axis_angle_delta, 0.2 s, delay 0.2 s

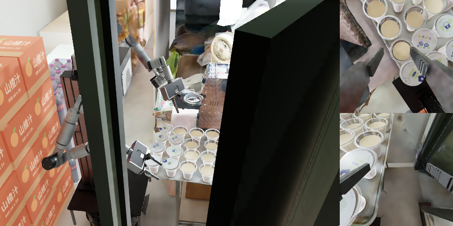R 317 -410 127, 79 -2 -62, -3 -100 -1, 92. L 393 22 219, 35 -24 -91, -56 -83 0, 43. Camera 493 -1561 1277, -8 82 -56, 99 10 0

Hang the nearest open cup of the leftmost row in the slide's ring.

right position: -0.1 0.0 -0.3; rotation: 0.25 0.83 -0.51 0.1
left position: 0.7 -2.4 -9.2; rotation: 0.01 0.05 -1.00 5.9; gripper: 3.6
